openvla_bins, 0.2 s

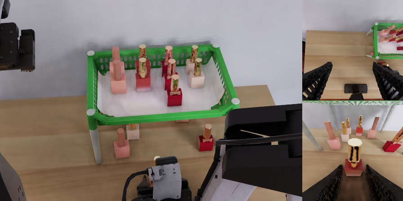R 15 167 846, -14 -43 89, 99 -12 10, 54. L -252 -58 675, -2 28 96, 100 -8 5, 94. Camera 742, 0 -70 -71

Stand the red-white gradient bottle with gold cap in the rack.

127 131 127 103 130 121 150 128 128 128 128 128 128 255
